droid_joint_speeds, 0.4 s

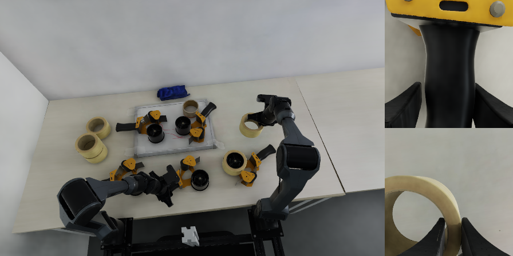R joints -11 102 -71 1 51 -3, 376 -368 136, 23 -4 -97, -18 -98 -1, 15. L joints -52 94 -28 -15 18 19, 140 90 30, 10 -18 -98, -88 -47 -1, 46. Camera -114 -22 1001, 50 -3 -87, -9 -100 -2

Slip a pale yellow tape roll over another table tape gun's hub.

[0.39, -0.17, 0.16, 0.00, 0.00, 0.00, 1.00, 0.00, 0.00, 0.00, 0.00, 0.00, 0.00, 0.98]
